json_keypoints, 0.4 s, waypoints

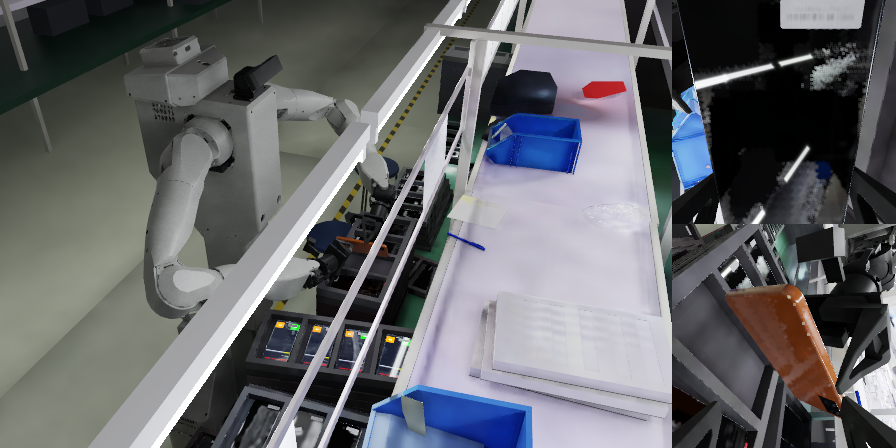R 407 -24 461, 18 95 -27, 39 18 90, 73. L 457 57 452, 2 -89 -46, -1 46 -89, 78. Camera 921 -1433 1603, -30 77 -56, 93 36 0
{"right": {"points": [385.5, -137.8, 492.7, 389.1, -32.7, 418.5, 425.0, -15.7, 502.5]}, "left": {"points": [454.7, 164.1, 506.6, 456.5, 79.6, 408.4, 457.4, 35.1, 495.3]}}

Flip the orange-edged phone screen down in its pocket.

{"right": {"points": [409.4, -134.0, 481.1, 409.5, -19.8, 417.4, 426.0, -10.1, 519.5]}, "left": {"points": [454.4, 168.5, 489.7, 456.3, 58.3, 426.4, 456.9, 42.8, 508.8]}}
